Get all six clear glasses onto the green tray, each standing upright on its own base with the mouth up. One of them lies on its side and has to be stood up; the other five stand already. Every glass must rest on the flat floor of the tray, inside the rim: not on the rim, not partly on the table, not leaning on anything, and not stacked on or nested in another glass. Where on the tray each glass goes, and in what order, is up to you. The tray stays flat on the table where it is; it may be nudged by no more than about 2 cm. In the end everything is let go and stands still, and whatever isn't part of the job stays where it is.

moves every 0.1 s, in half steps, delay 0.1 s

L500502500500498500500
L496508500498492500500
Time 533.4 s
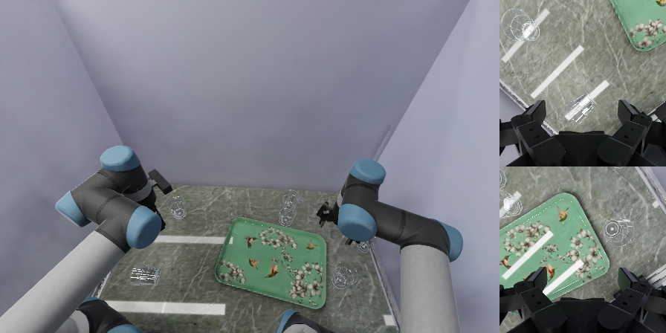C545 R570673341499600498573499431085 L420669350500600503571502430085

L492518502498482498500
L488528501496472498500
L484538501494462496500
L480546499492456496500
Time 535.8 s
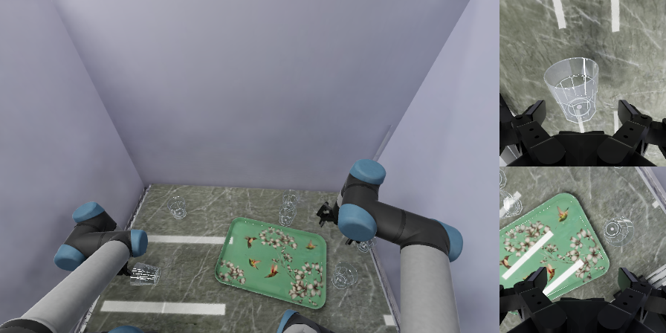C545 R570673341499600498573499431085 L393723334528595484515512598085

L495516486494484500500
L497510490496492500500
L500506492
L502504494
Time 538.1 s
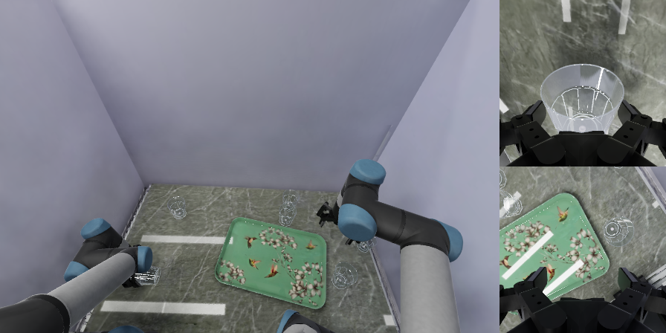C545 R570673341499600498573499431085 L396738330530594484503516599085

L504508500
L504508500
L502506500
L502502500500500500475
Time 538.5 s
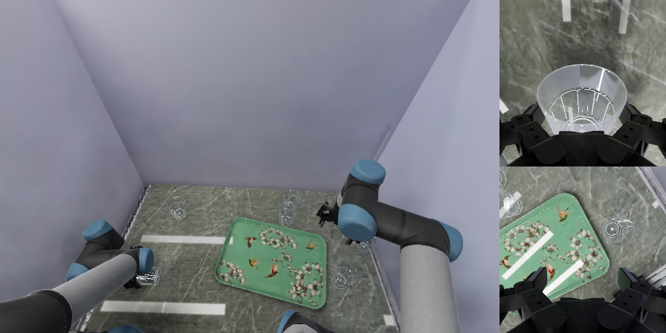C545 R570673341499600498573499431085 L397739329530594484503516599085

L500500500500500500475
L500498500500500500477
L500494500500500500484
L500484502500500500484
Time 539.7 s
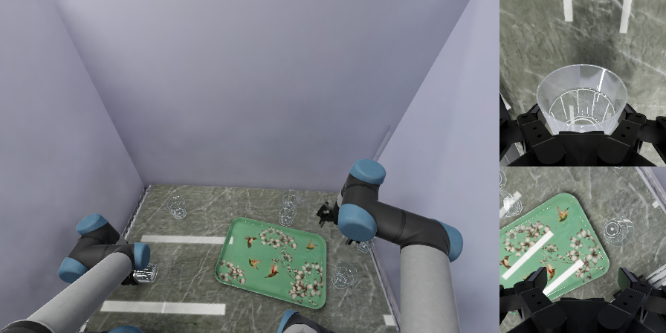C545 R570673341499600498573499431085 L397730329530594483503517599077

L500496504
L500496504
L500496504
L500496504
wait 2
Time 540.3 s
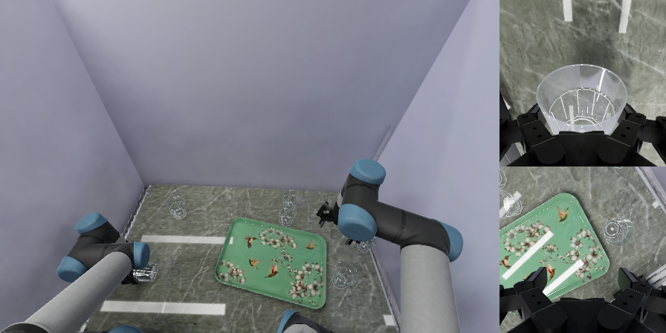C545 R570673341499600498573499431085 L397729329530594484503516599077

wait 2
L502500502
L506498506496498500490
L515496513490496503490
L525494523484492503490
L533494528478488505490
L542492534472486507490
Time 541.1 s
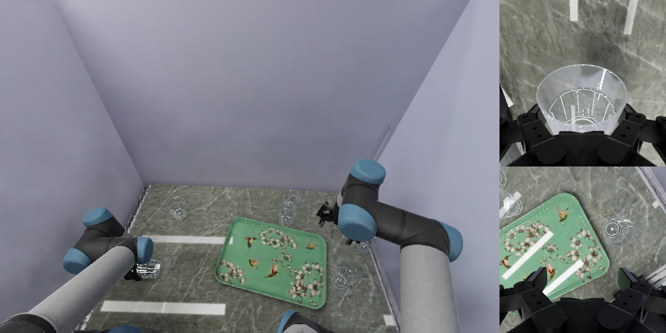C545 R570673341499600498573499431085 L400728332529593479499523597077

L550490538469484512490
L560490539465484516490
L570490541463482520490
L578490540461482526490
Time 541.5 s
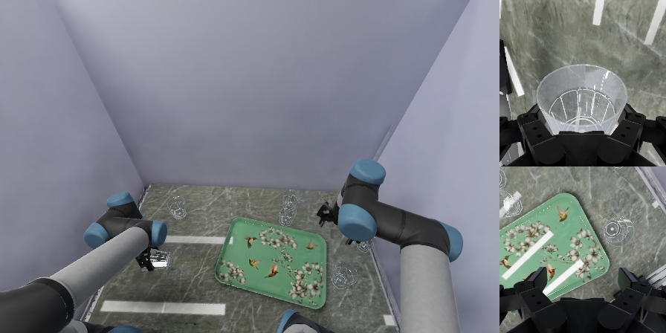C545 R570673341499600498573499431085 L410725339525590463487541590077

L586490540461480530490
L594492535462480536490
L600494531462480540490
L605496525464482546490
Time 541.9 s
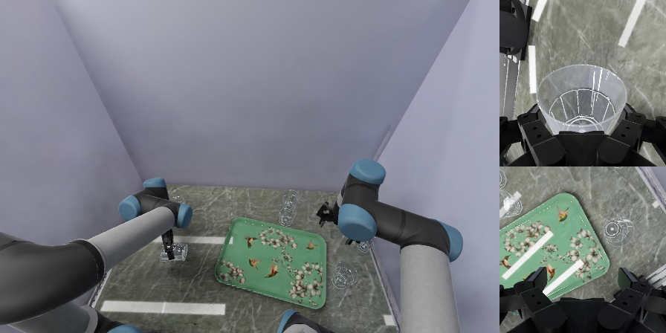C545 R570673341499600498573499431085 L425723346514582445467556576077

L609496519466484550490
L613498512471486554490
L614498506475488557490
L612500498479490559490
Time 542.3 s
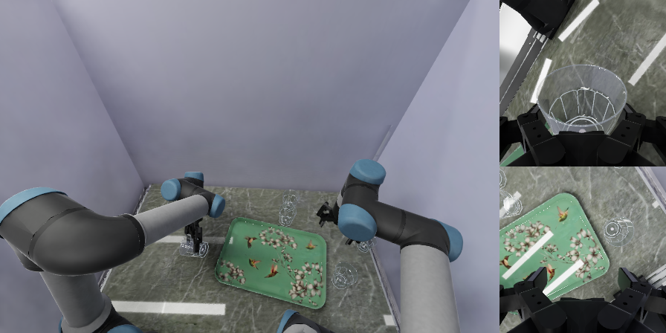C545 R570673341499600498573499431085 L446722349496571430442556560077

L610502492483492559490
L605504487487494557490
L601504481491496555490
L593504477495498552490
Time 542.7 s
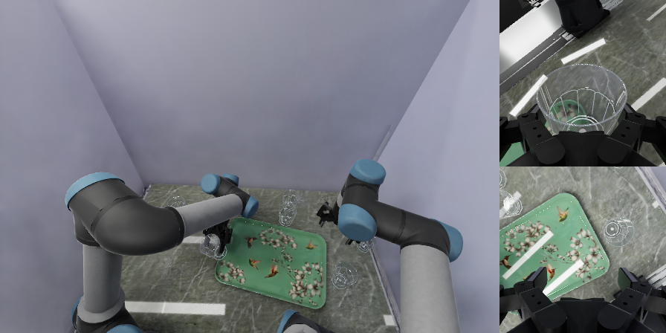C545 R570673341499600498573499431085 L465722348476558422422536551077

L583506476499500550490
L573506474500502544490
L561506475500502538490
L549506479502502530490
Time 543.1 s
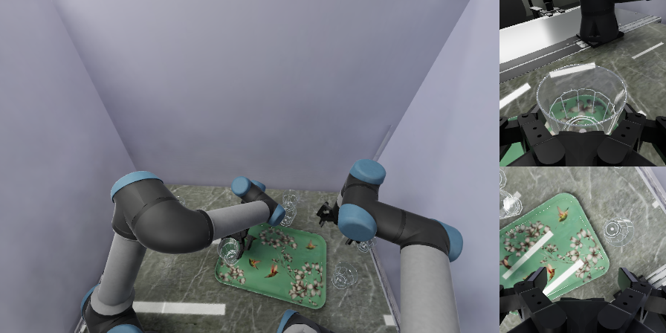C545 R570673341499600498573499431085 L481722344460548422415512551077

L535506484501500524490
L520506491501500514490
L508504496500500508490
L500504498
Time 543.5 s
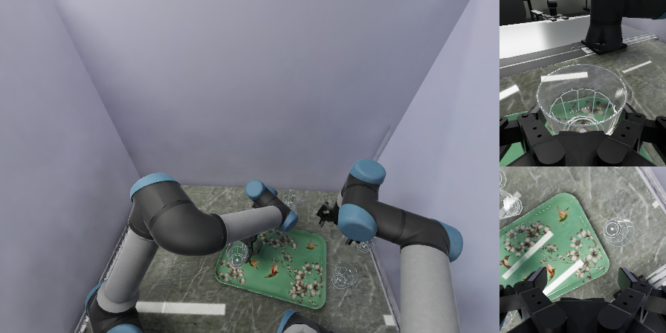C545 R570673341499600498573499431085 L487722341454543422414501551077

L500504498
L498504500
L498504500
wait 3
L500514500
L500524500
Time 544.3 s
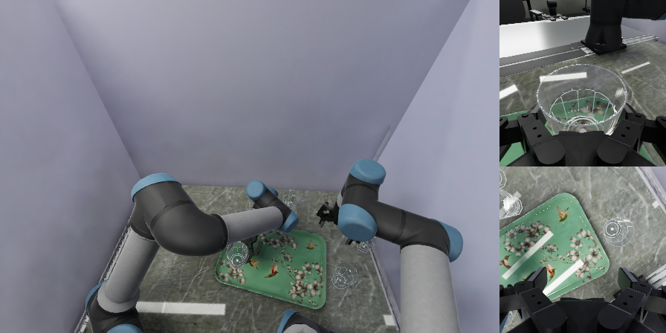C545 R570673341499600498573499431085 L487723341453543423414500552077

L500534500500500498490
L498534500
L498534500
L498526500
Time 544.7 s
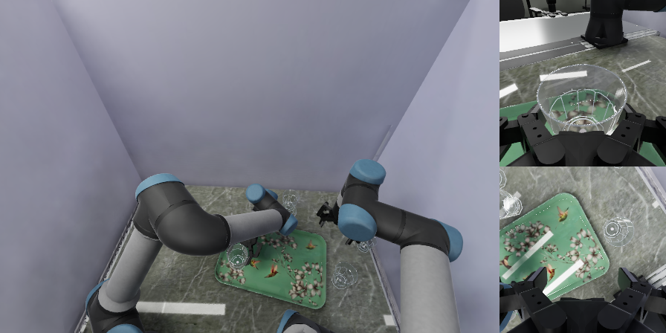C545 R570673341499600498573499431085 L487728341453543423414500552077

L498518500
L498510498
L498506498
L498502500498500500514
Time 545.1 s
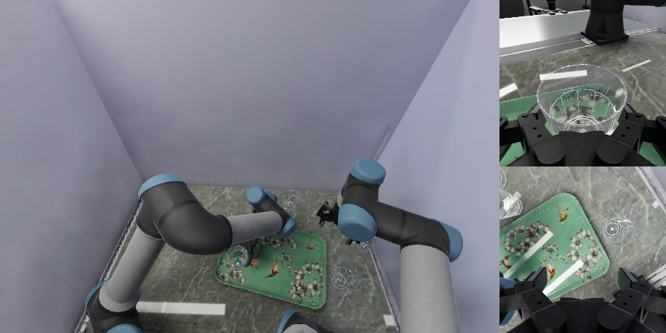C545 R570673341499600498573499431085 L487731341453543423414500552077

L500500500498500500509
L500498500498500500509
hold
L504494510
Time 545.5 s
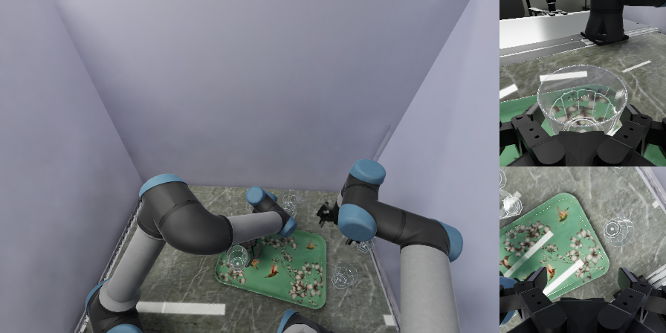C545 R570673341499600498573499431085 L487731341453542422414501552085

L511488519
L515484527
L515484527
L515486525
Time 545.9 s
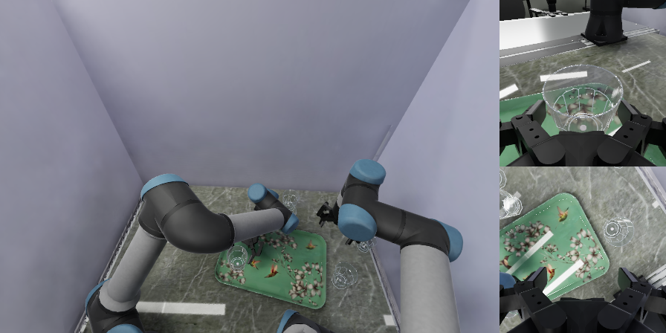C545 R570673341499600498573499431085 L489729344453542422414501552085

L511480519
L507474514
L505468512
L505466512
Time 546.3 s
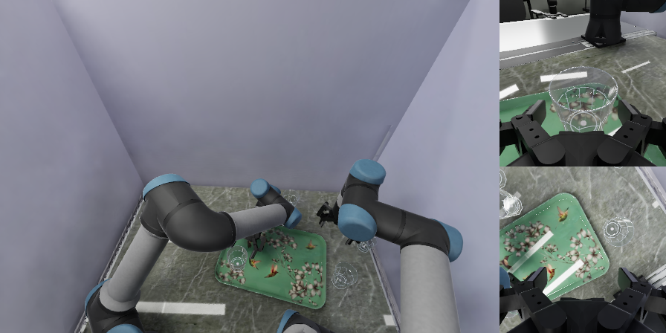C545 R570673341499600498573499431085 L491726347453542422414501552085

L505464514
L505464512
L505462512
L505462512
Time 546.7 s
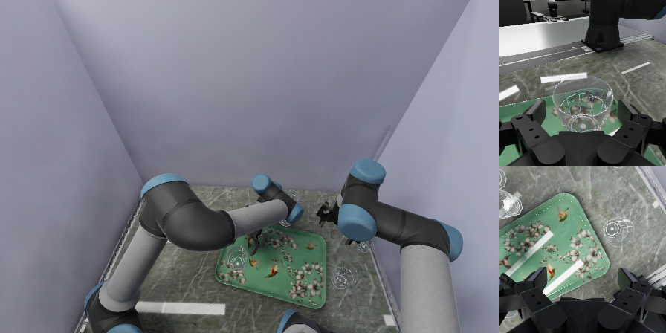C545 R570673341499600498573499431085 L492721348453542422414500552085

L505462512
L507464512
L504474510
L502484506
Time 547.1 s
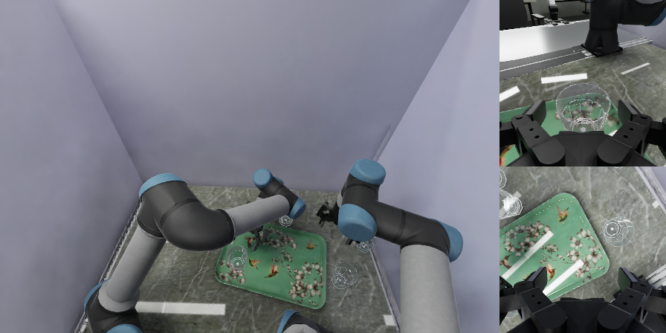C545 R570673341499600498573499431085 L493715350453542422414500552085

L498492504
L498494502
L498494502
L500494502
L500496502
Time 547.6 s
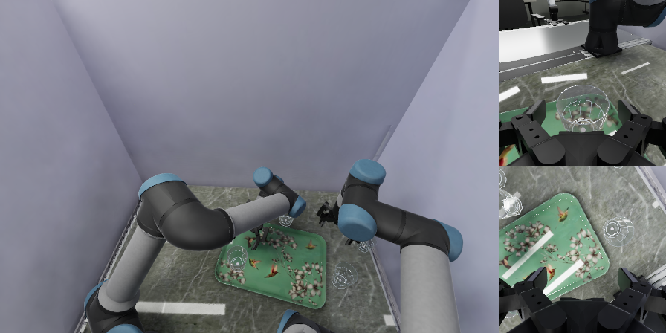C545 R570673341499600498573499431085 L493714350453542422414501552085

hold
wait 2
L494500508502498496500
L479506527505496488500
L457512556513494475500
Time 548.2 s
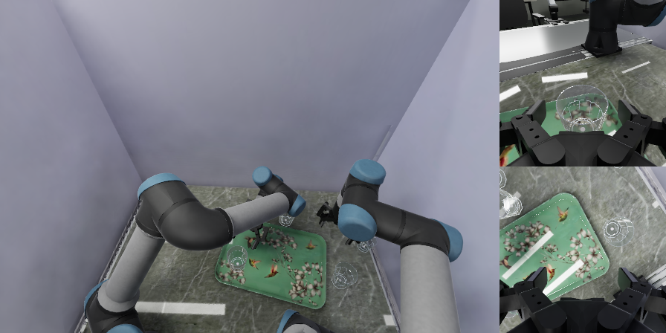C545 R570673341499600498573499431085 L492714352455543422414502551085

L430518586520492465500
L405518611526490457500
L382516628534488452500
L361510639542488452500
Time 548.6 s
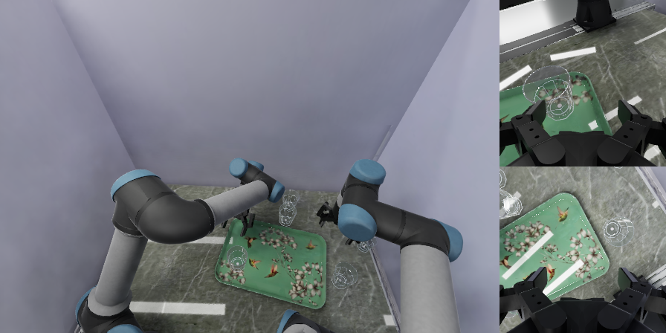C545 R570673341499600498573499431085 L479717368471562427413515548085

L341502642550488455500
L323492639554490459500
L310482626558492467500
L303472610559492475500
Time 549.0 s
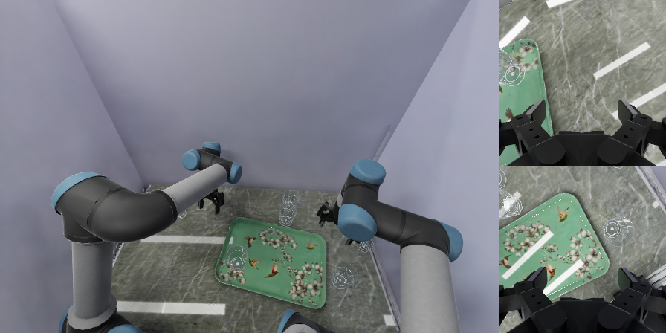C545 R570673341499600498573499431085 L450716393496586450416524548085

L308464590557492483500
L321460569552494489500
L344462548544494496500
L377468528532496500500
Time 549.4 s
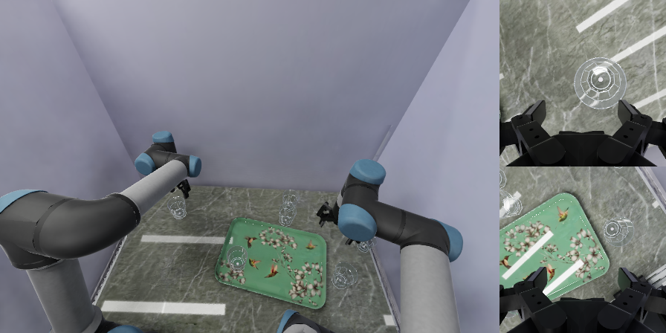C545 R570673341499600498573499431085 L416710410508598483416515552085

L423480514520496501500
L466492504508498500500
L494502500
L502504500
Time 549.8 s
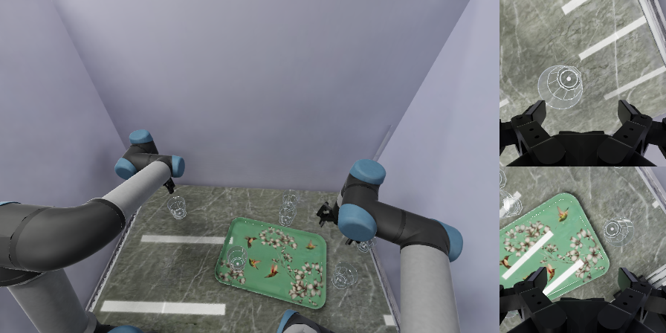C545 R570673341499600498573499431085 L403706413508600495415509551085

L500504500
L500504500
L502504500
L502504500
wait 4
L502514498500502500460
L504526498500502500460
L504534498500500500460
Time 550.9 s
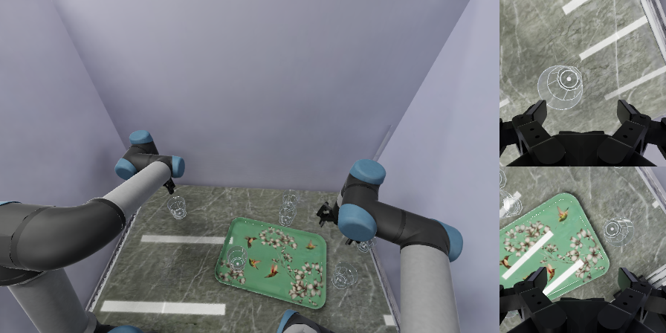C545 R570673341499600498573499431085 L403707413508600495415509551075

L504534500500500500463
L504534498500500500479
L504534498500500500488
L504534498
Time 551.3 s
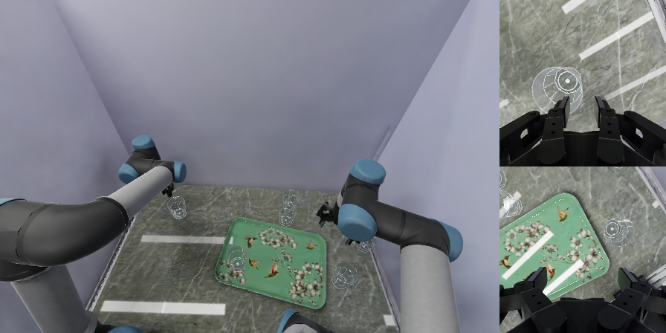C545 R570673341499600498573499431085 L403713412508600495415509551030

L504534498
L506534498
L506534498
L504530498
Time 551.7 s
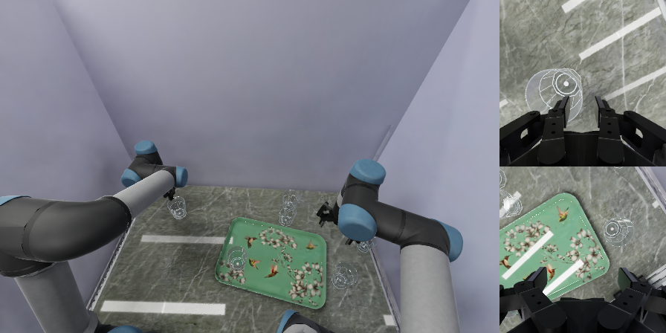C545 R570673341499600498573499431085 L404719412508600496415509551030

L504530498
L504530498
L504534498
L504534496
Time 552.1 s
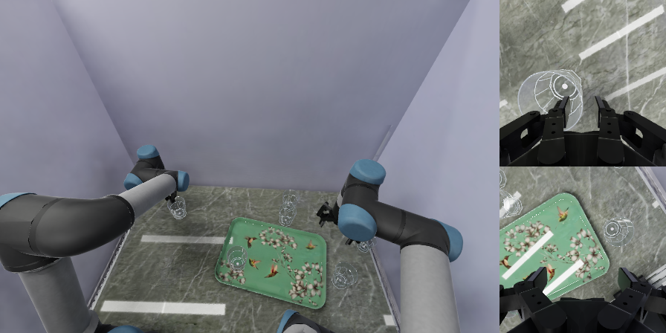C545 R570673341499600498573499431085 L404725412508600496415509551030

L504532498
L504520498
L504514500
L504510498
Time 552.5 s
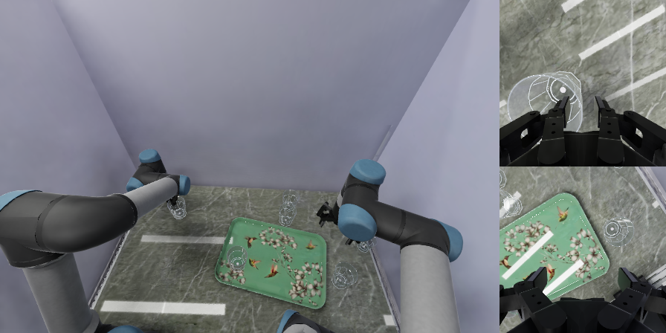C545 R570673341499600498573499431085 L404729412508600496415509551030

L502508498498500500470
L502502498498500500470
L502500500500500500472
L502498500500500500488
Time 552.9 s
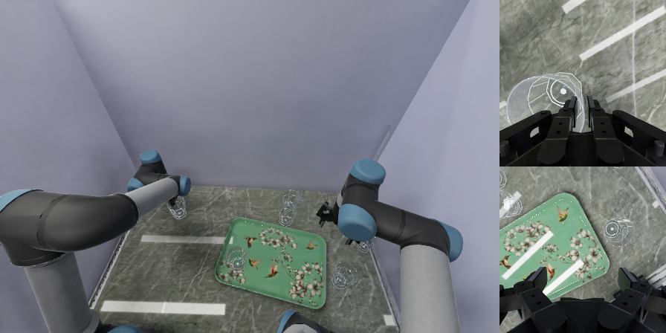C545 R570673341499600498573499431085 L405730411508600495414509551010

L500498500500500500492
L500498498500502500492
L500486500500502500492
L500474500
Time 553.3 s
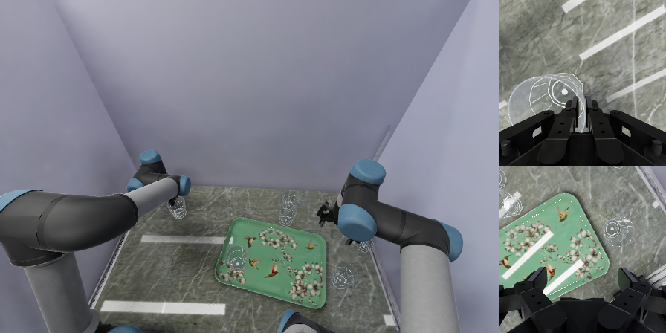C545 R570673341499600498573499431085 L405730411508600495415509551008

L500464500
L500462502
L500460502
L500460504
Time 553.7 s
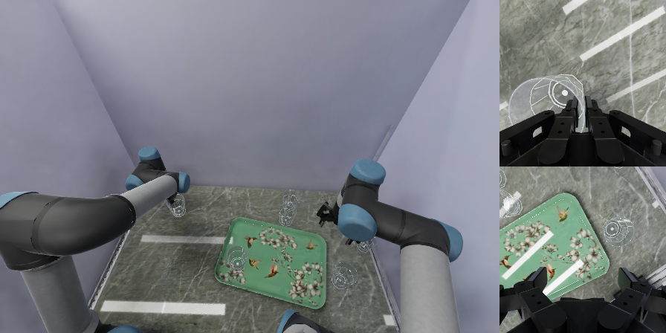C545 R570673341499600498573499431085 L405725411508600494415510552007

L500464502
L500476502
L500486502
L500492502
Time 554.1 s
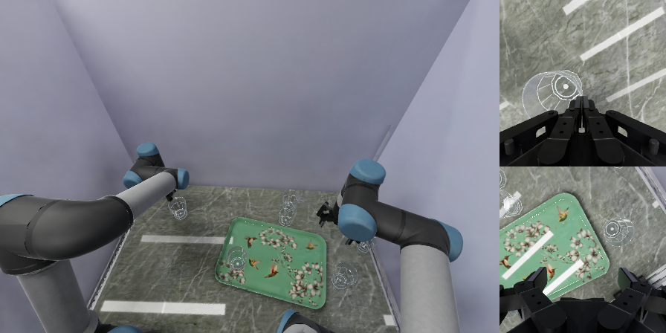C545 R570673341499600498573499431085 L405721411508600494415510552001

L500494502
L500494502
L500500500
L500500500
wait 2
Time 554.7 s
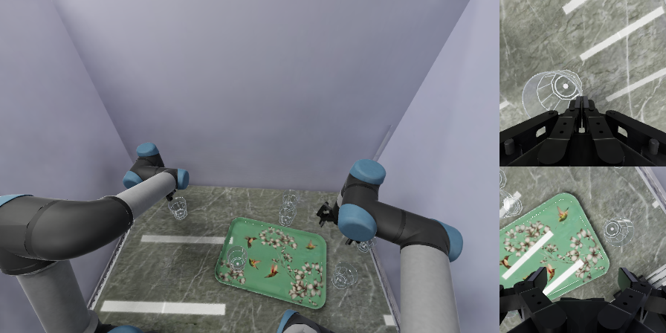C545 R570673341499600498573499431085 L405721411508600495415510552001

hold
L502498502500500500529
L504498502500500500529
L504504502500500500528
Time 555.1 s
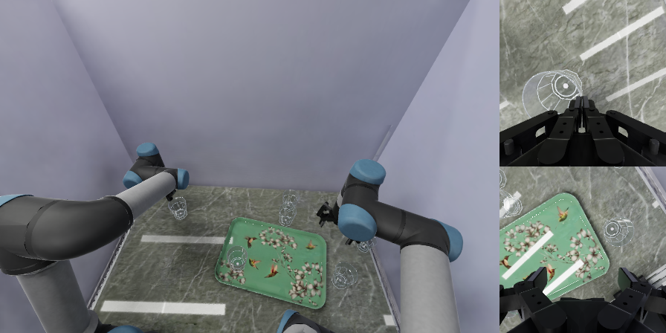C545 R570673341499600498573499431085 L405721411508600495415510552009

L504510500500500500515
L502522500
L504530498
L502538496
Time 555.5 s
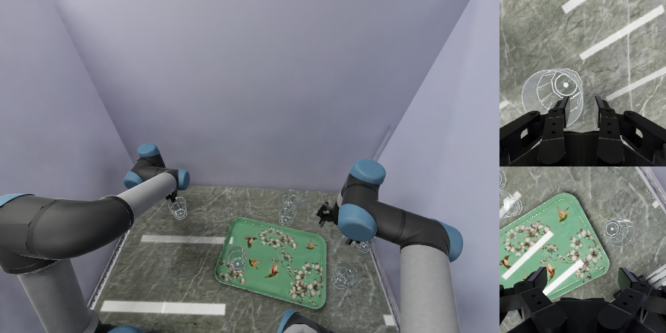C545 R570673341499600498573499431085 L405722412508600495415509552030

L504538496
L502538496
L502526498
L502520496
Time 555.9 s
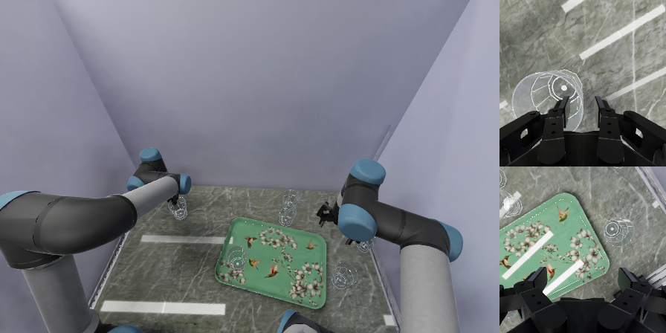C545 R570673341499600498573499431085 L406728411508600495415509552030

L502516498
L502514498498500500470
L500508498498500500470
L500504498500500500472
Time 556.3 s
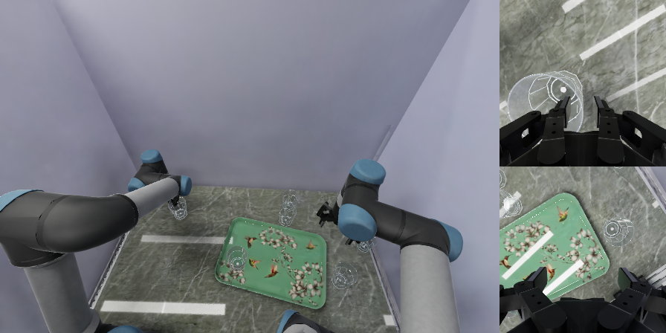C545 R570673341499600498573499431085 L406729411508600495415509552021

L500504498500500500487
L500502498500500500495
L500502498498500500495
L500502498498500500495
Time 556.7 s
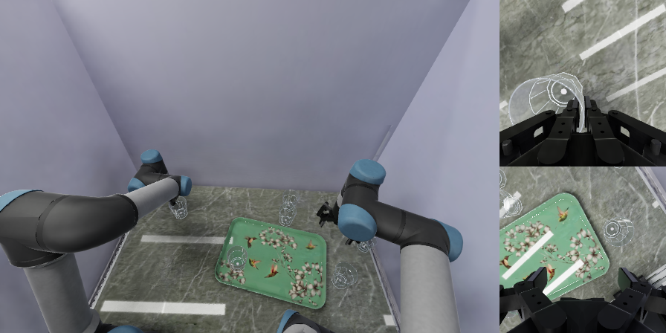C545 R570673341499600498573499431085 L406729411508600495415509552006

hold
L500488498
L500476498
L500466500
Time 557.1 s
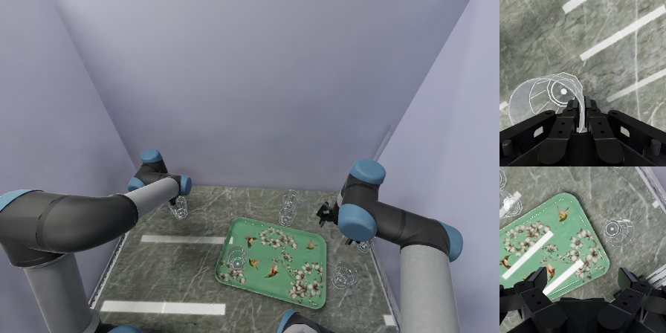C545 R570673341499600498573499431085 L406729411508600494415510552006

L500464502
L500462502
L500462502
L500466502
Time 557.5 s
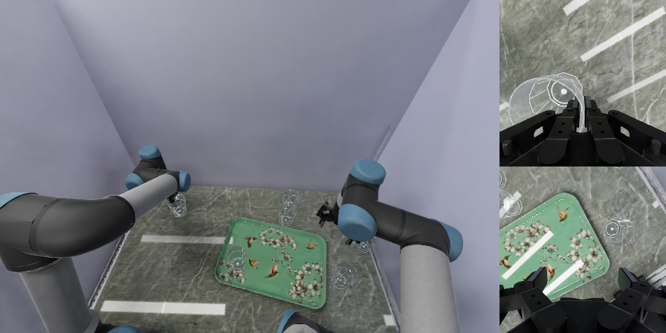C545 R570673341499600498573499431085 L406723411508599494415510552005

L500478504
L500488502
L500492504
L500494502
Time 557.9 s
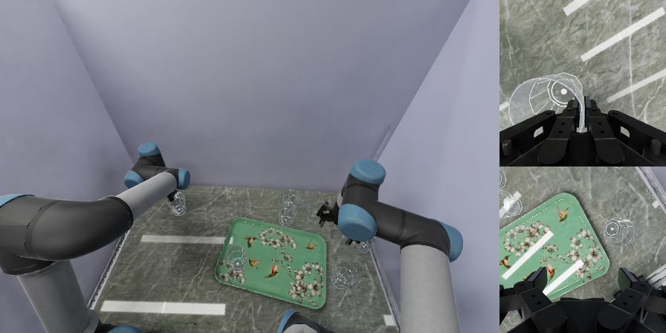C545 R570673341499600498573499431085 L406720411508600494415510552005

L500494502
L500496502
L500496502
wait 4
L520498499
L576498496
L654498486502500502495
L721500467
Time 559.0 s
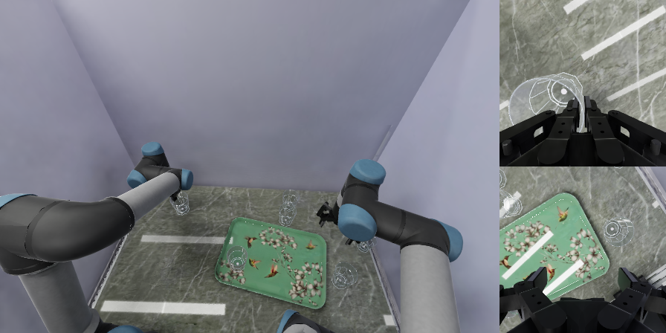C545 R570673341499600498573499431085 L414720411508600495415510552005

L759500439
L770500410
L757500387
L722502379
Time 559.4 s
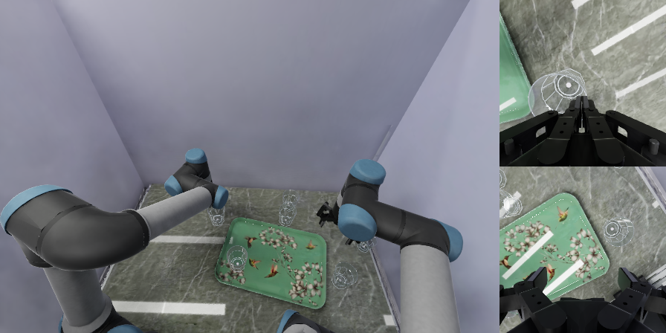C545 R570673341499600498573499431085 L460719399507600495415508552001

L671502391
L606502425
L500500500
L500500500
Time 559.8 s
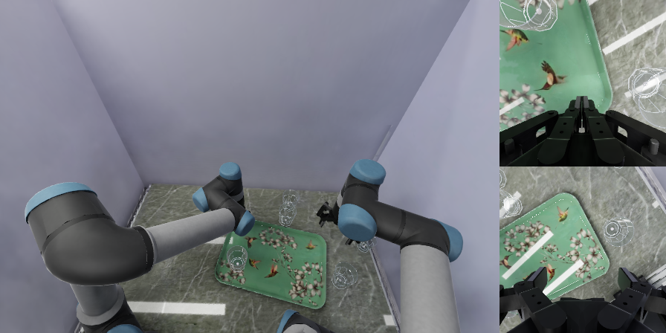C545 R570673341499600498573499431085 L488719383507600495415509552001

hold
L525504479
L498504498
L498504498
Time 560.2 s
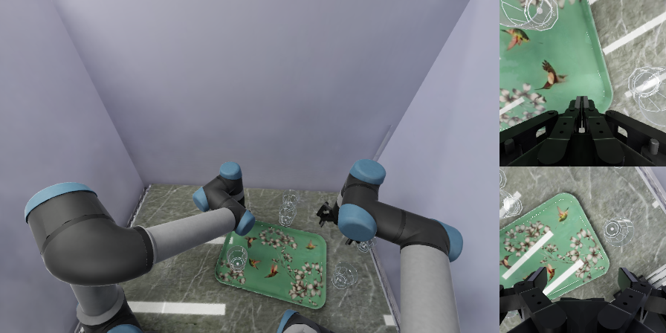C545 R570673341499600498573499431085 L488718383507600495415509552001

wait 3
L498496500500500500540
L500490500500500500540
L500490500500500500540
L500494502500500500540
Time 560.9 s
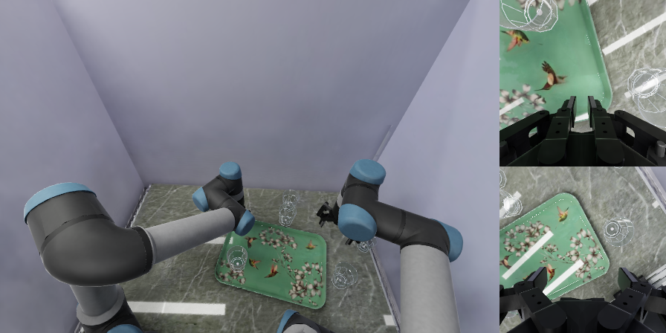C545 R570673341499600498573499431085 L488718383507600495415508552022

L500496502500500500540
L500496502500500500540
L500496500500500500531
L500496502500500500519
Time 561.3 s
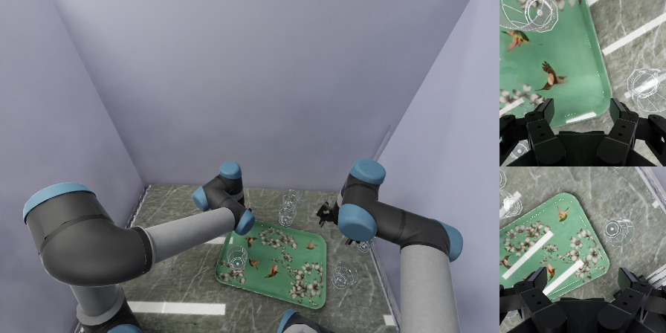C545 R570673341499600498573499431085 L488718383507600495415508552073

L500498502500500500506
hold
hold
L500502502500502502500
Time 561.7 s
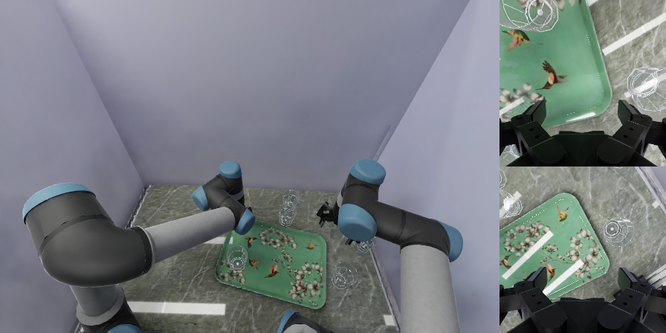C545 R570673341499600498573499431085 L488717383507600495415508552085

L496508506498506508500
L491516514495514518500
L487522523490524531500
L483524529486532539500
L480524531482538543500
